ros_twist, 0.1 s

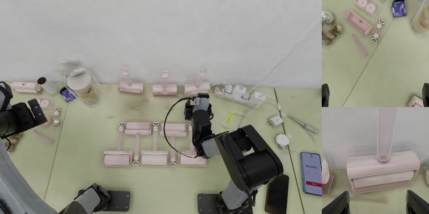R 410 -134 75, 95 -2 -31, -2 -100 2, 59. L 216 410 314, 36 30 -88, 51 -85 -8, 98. Camera 57 11 811, 39 1 -92, 3 -100 0

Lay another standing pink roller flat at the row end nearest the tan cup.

right_twist: {linear: {x: 0.000, y: 0.000, z: 0.000}, angular: {x: 0.02, y: 0.00, z: 0.03}}
right_gripper: {position: 0.060}
left_twist: {linear: {x: 0.000, y: 0.000, z: 0.000}, angular: {x: 0.00, y: 0.00, z: 0.00}}
left_gripper: {position: 0.098}
